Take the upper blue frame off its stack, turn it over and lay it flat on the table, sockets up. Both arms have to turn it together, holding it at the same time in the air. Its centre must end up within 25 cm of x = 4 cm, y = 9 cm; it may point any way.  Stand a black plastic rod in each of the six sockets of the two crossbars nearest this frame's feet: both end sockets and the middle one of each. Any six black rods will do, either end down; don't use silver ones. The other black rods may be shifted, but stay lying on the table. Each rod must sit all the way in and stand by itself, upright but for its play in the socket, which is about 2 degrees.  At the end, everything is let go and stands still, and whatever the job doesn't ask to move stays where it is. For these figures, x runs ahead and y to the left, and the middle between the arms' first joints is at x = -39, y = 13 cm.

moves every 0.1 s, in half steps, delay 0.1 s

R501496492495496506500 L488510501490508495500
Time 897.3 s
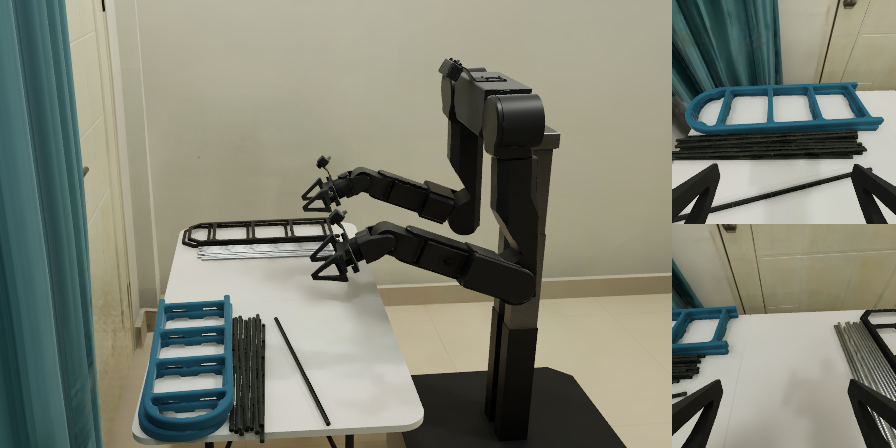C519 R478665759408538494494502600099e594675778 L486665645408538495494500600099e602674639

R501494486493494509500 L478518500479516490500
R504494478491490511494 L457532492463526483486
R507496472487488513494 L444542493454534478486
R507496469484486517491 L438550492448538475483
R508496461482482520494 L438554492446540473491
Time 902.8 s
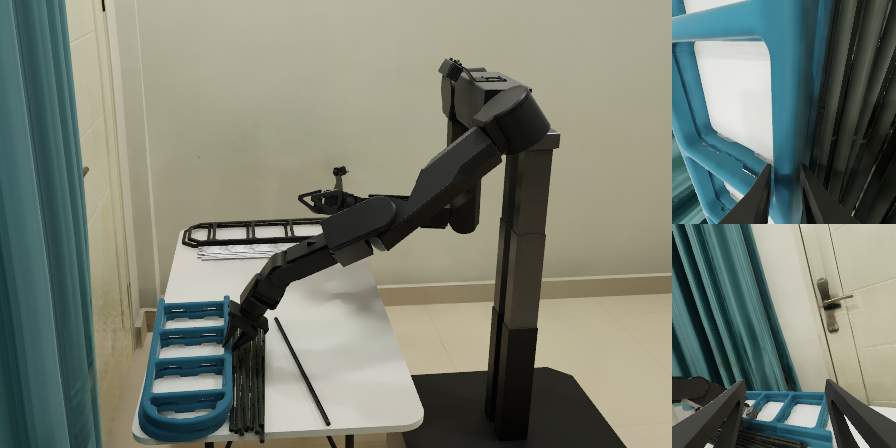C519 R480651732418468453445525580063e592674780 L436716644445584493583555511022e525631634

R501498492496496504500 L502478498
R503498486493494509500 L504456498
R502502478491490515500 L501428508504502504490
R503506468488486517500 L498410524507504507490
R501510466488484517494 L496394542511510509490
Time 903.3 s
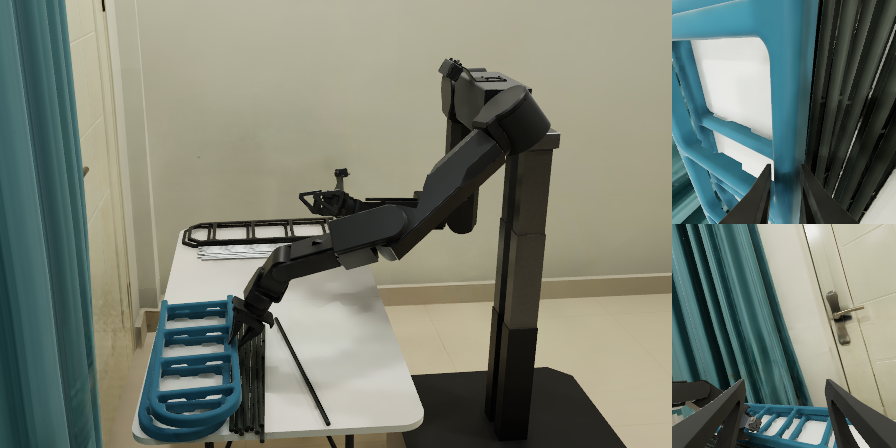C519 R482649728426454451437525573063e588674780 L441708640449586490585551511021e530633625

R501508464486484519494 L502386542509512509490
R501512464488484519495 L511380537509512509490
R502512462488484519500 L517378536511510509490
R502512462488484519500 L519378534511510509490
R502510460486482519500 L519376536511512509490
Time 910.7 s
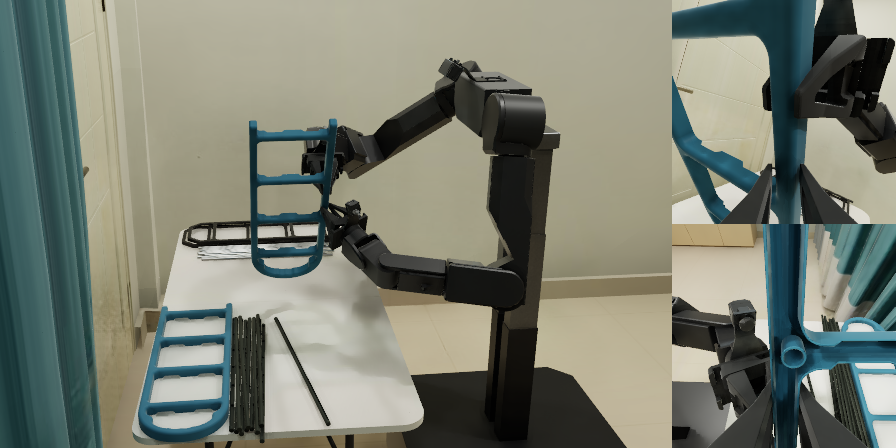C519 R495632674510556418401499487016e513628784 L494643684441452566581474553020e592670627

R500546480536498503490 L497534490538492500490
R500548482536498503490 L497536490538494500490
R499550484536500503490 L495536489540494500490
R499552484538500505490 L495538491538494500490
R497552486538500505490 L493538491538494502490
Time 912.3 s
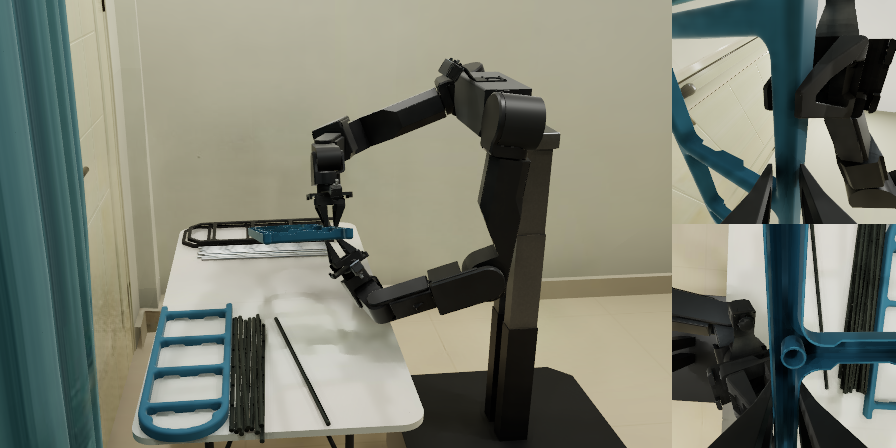C519 R498655668505594466401499483016e503611763 L495658682445419522582453532020e587675646

L498498496
L498498496
hold
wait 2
L500498498502498500526
L500500498502498500526
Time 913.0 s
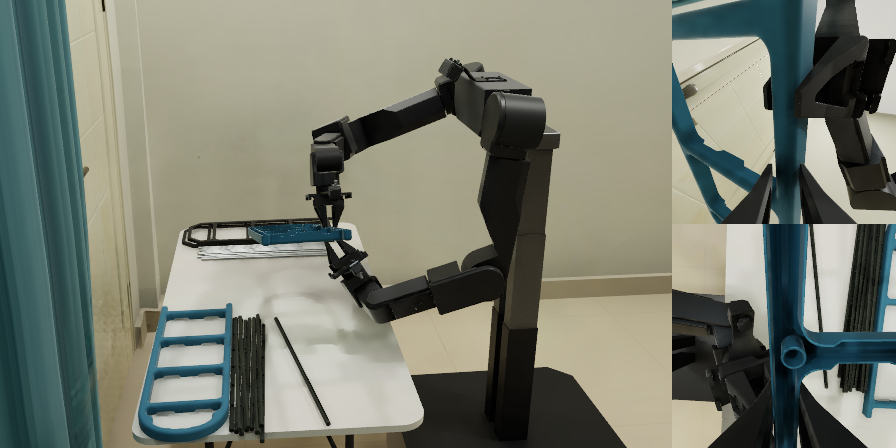C519 R497655668505594467401499484016e503611762 L495658682444419520581452533023e587675647

L500502500500500500522
R502492496 L503504512
R502494496 L505504511
R502494496 L503504506
R502496498 L503504506
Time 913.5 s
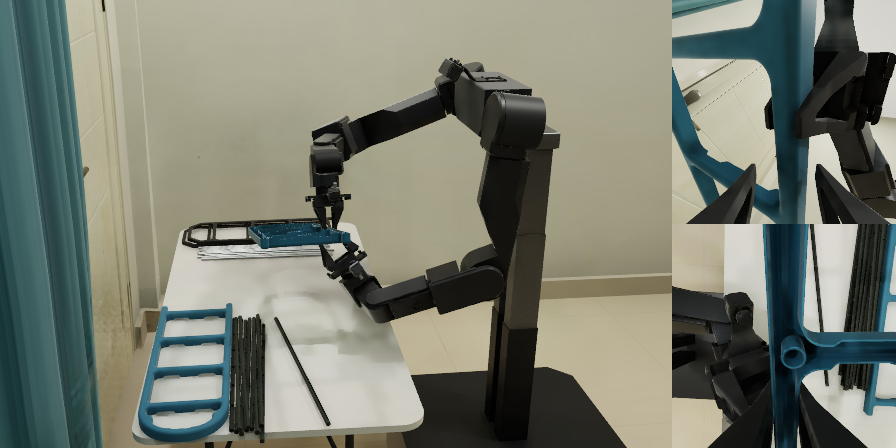C519 R497656669505595468401499484016e503610762 L494657680445419518581452534044e587675647

R502496498 L518524500
L531546493
Re492470499 L538572479499502494500
Re490462499 L547592468495502487500
R492500525508492505490 L525586442485512468500
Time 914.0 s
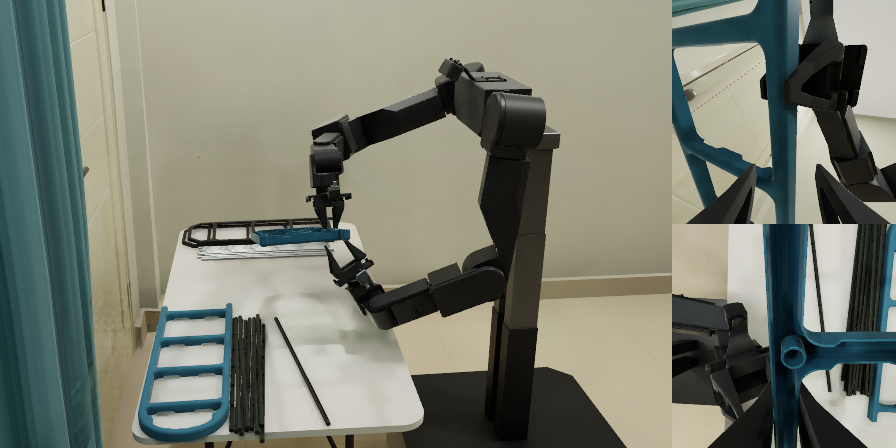C519 R498655668505594467401499483016e502608763 L501666678446418519582453532044e589674641

R486504539504492502490 L503572424478524452500
R474510564508490503490 L489556405471526449492
R471510580510486503490e494448548 L483550402469530445492e505440340
R463512597512482503490e495440556 L485542420465538445491
R455512614518478506490 L485528426467542447500
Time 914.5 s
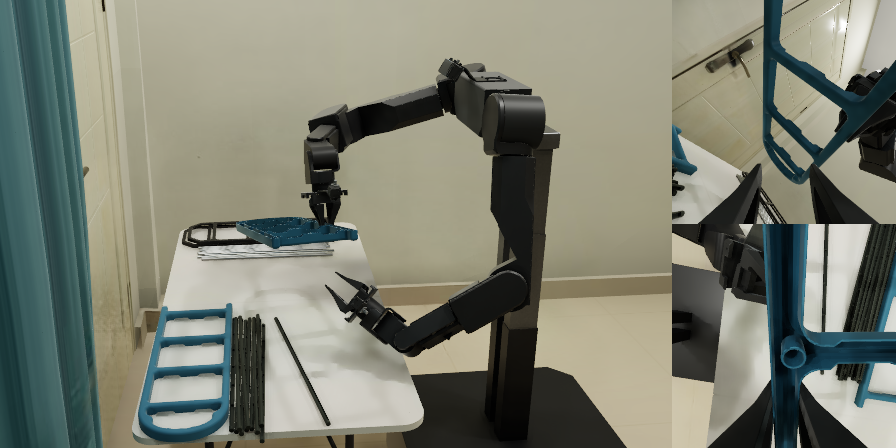C519 R494657683507596475406498466016e502602771 L497682656421461548556422527034e591663616

R451518620518482506490 L475512427468540451493
R449520620516482505490 L469512423466538451495
R451524620514480505490 L472516429462538456494
R453528618514478505490 L474522433453538464500
R459542615512474503490 L467522441448536475500
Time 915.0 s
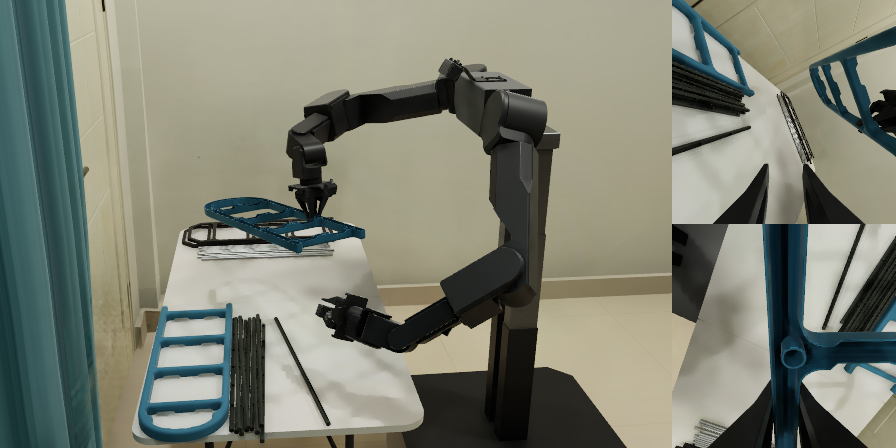C519 R485662713504599490419498441016e504598785 L490688640440514579530413539023e580641591

R464552609508470501490 L469526443443536483500
R475566596502470498490 L470528453442534493500
R484574585500470496490 L471526463442534501500
R496574570493468491490e503454530 L474524478444534503500
R488560583502450502490e488396521 L474520494447538509500
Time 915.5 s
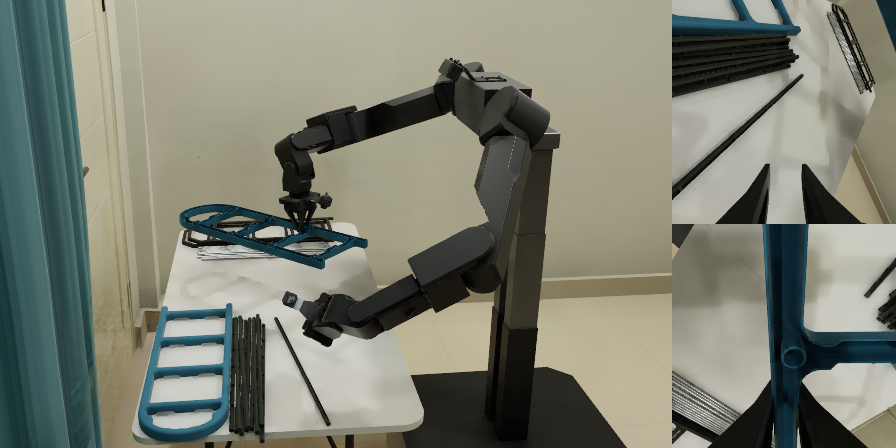C519 R476680736502600494440496420016e509606794 L485696630470562572545442568023e564630588

R497564602510444503490e491414515 L475518510449542511500e450488519
R506584607512452499490 L475520512449540509500e454492522
R512600589509464493490 L475514514453540512500
R507604579509474495490 L475512514451542514500
R497598554506490497490 L476512518451542512500
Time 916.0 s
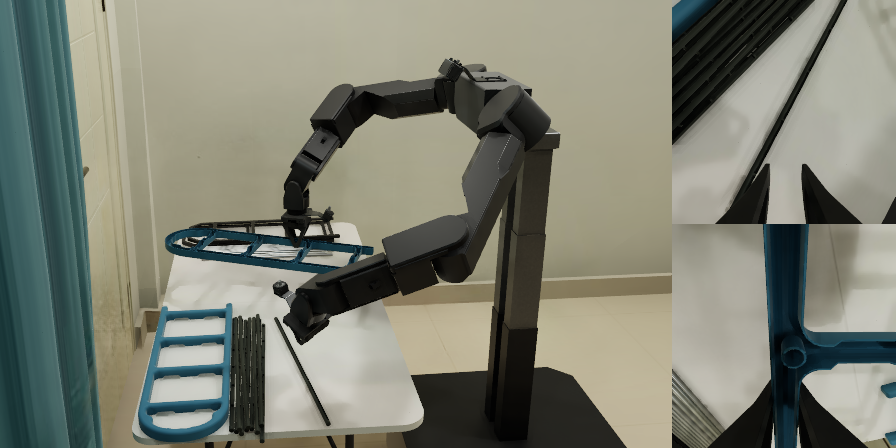C519 R472699754496600497480497402016e508598795 L481703627486591539575484565023e553625593

R509594535507502493490 L478512526451544512500
R505572514503502494490 L479512528455542510500
R504550502 L483510527459538508500
R499522508 L488514521465532507500
R497508510e502510498 L492516521473526506500
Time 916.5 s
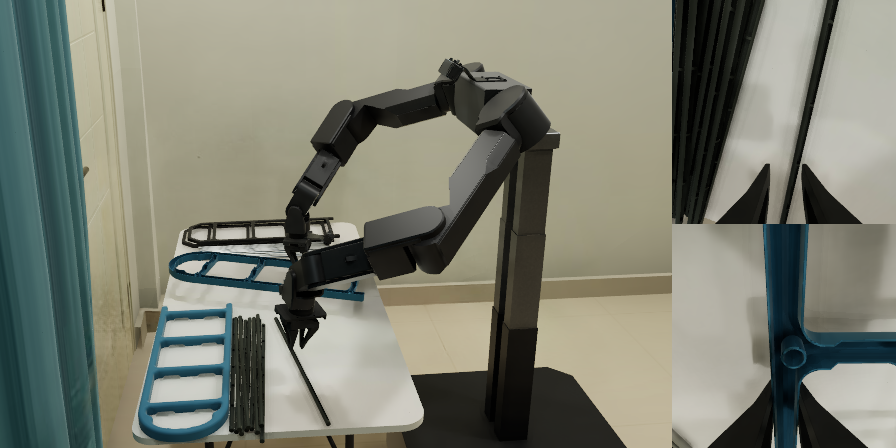C519 R474715758499600499479499402016e508608792 L477708628486599502592513536023e544623598

R499502506e502508500 L500524518486516503500
R506502503 L510532519498508498500
R507502507 L515538509
R506502505 L520544504498500496500
R503502506 L520536500499498494500
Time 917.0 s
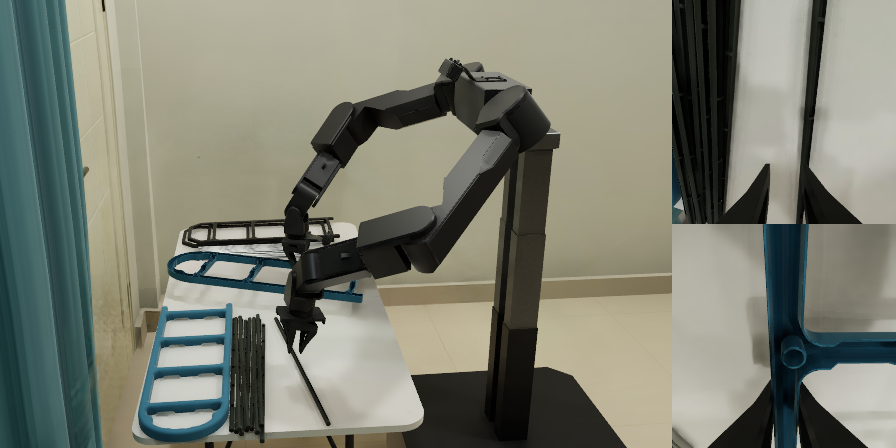C519 R473715758499600499480499402016e508609792 L477713631484599497595516528023e541625602

R501502508 L512520501
R500500504 L502506504
L502504504
L502504504
L502504504
L502504502
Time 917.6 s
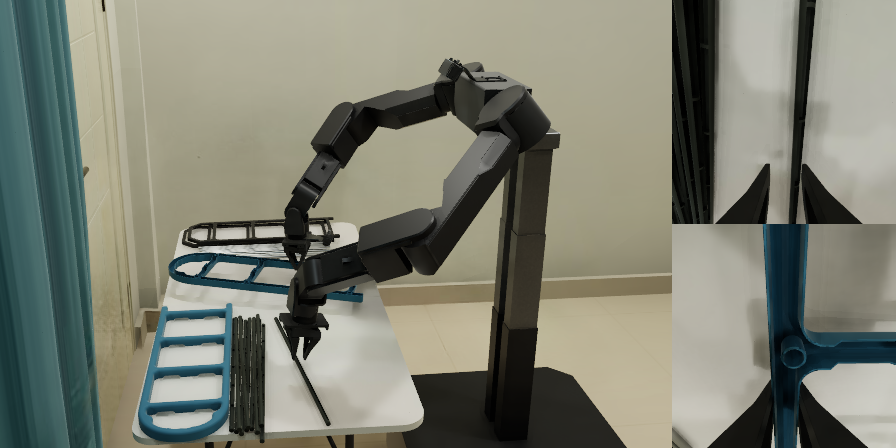C519 R474715759500600500479500402016e508609792 L478716631486599496595515528023e541626602

hold
L504502500
hold
hold
hold
hold
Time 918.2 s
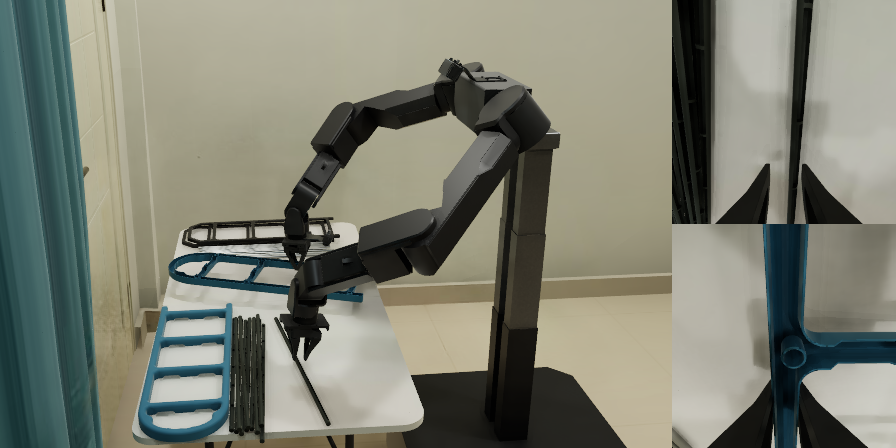C519 R473715759500600500479500402016e508609792 L479716631486599496595514529023e541626603

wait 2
R500514498 L488506497500504502505
R502528496498498498490 L477514492500506504505
R506538497 L495524491496504500500
R513544495499498494490 L510522497498500496500
R511538495 L516518499
R502528500 L516518497498500500500
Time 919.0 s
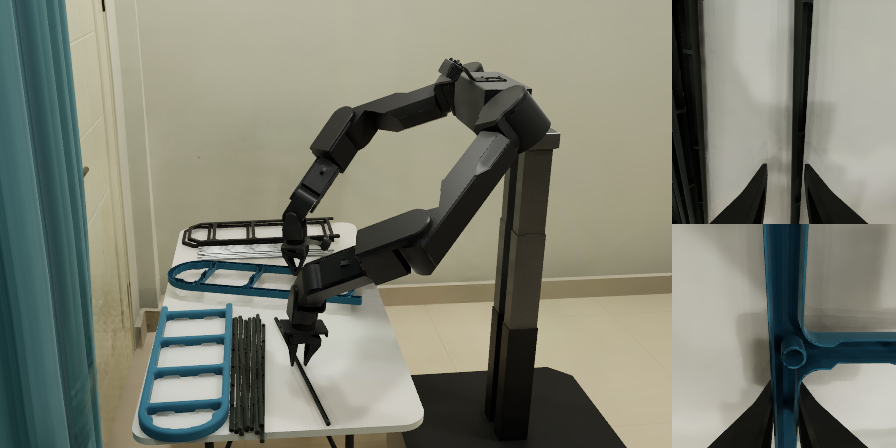C519 R473721758502600497479497402016e508612789 L479720631486599498595514526027e540627605

R502522498 L518518500
R506520497 L518516498
R510520497 L514510501
R510520497 L514508499
R508516497 L512506497
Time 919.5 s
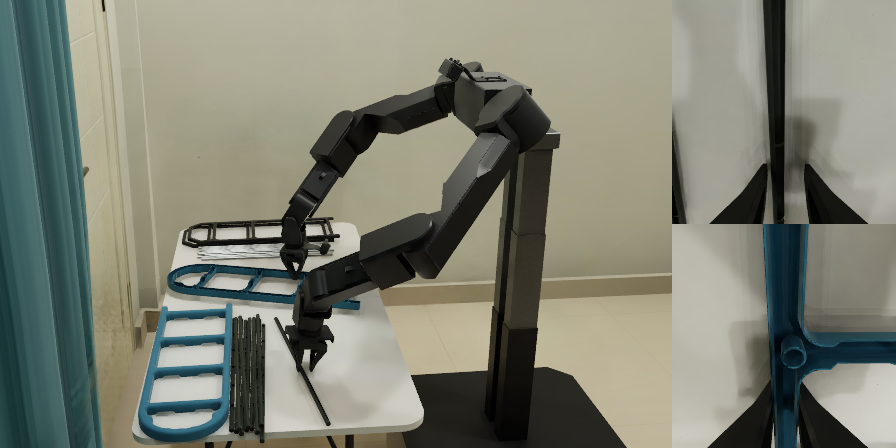C519 R472723758502600497479497402016e508614788 L482724632486599498595514527027e541629605

R508514497 L511506493
R509510495500496500525 L511508493498502498473
R511510495500496500525 L511506491498502498473
R513510495502498498521 L507504491496500500486
R512510497 L505504490496500500492
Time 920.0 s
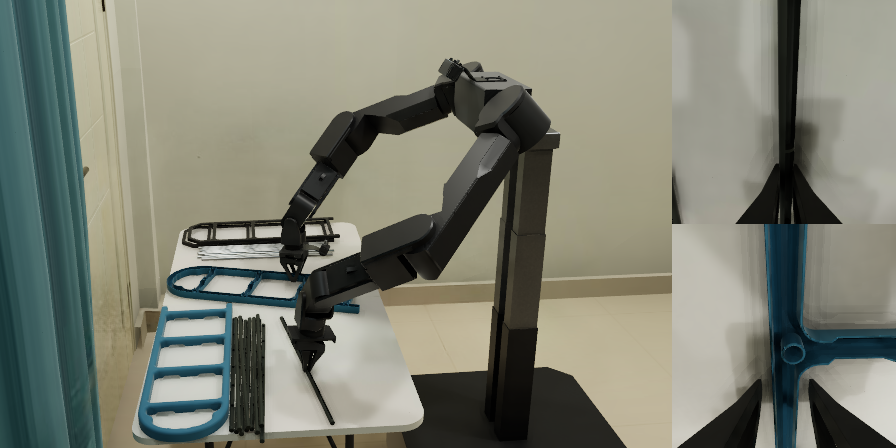C519 R472724759501600497479497402040e509615787 L482724632486599498595514526009e542630605

R513510493 L507504491498500500492
R509506495 L507504491498500500492
R504502496 L507504491
L507504493
L507504493
